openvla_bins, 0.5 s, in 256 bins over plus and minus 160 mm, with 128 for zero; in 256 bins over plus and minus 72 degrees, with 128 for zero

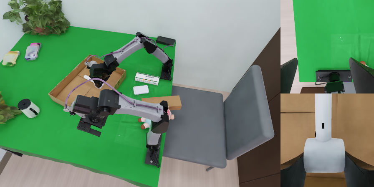R -280 -74 1240, -59 21 78, 48 -69 54, 55. L -197 146 834, -45 40 80, 22 -82 53, 87. Camera 1093, 0 -54 -84

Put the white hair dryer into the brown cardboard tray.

128 129 129 128 129 128 121 128 128 128 128 128 128 255
